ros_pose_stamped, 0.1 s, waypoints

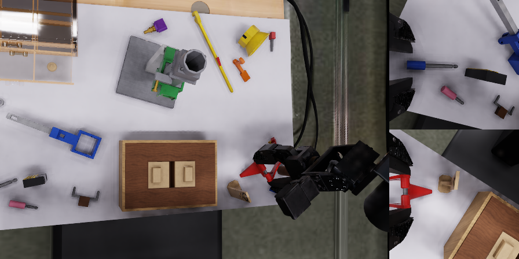R 221 -218 103, -11 17 -98, 84 54 0, 50. L 185 411 43, 16 -40 -90, -92 -38 0, 39. Camera 292 202 876, 4 -30 -95, -1 -95 30
right_pose: {position: {x: 0.2210, y: -0.2179, z: 0.1033}, orientation: {x: -0.477, y: -0.873, z: -0.050, w: 0.091}}
right_gripper: {position: 0.0504}
left_pose: {position: {x: 0.1848, y: 0.4113, z: 0.0426}, orientation: {x: 0.812, y: -0.541, z: 0.184, w: 0.123}}
left_gripper: {position: 0.0391}

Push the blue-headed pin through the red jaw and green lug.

right_pose: {position: {x: 0.2215, y: -0.2184, z: 0.1039}, orientation: {x: -0.476, y: -0.873, z: -0.048, w: 0.093}}
right_gripper: {position: 0.0078}
left_pose: {position: {x: 0.1871, y: 0.4091, z: 0.0386}, orientation: {x: 0.809, y: -0.542, z: 0.192, w: 0.122}}
left_gripper: {position: 0.0381}
